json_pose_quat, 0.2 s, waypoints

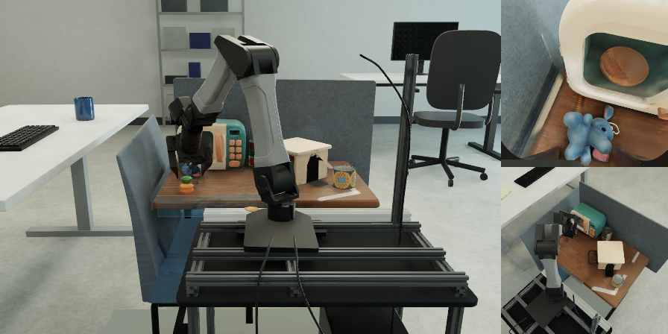R 358 246 15, 70 18 -69, 27 -96 2, 72. Camera -918 75 402, 96 -1 -28, -1 -100 0
{"arm": {"position": [0.358, 0.246, 0.015], "rotation": [0.044, -0.909, -0.131, -0.392], "gripper": 0.072}}

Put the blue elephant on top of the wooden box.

{"arm": {"position": [0.382, 0.251, 0.016], "rotation": [0.050, -0.904, -0.124, -0.406], "gripper": 0.074}}
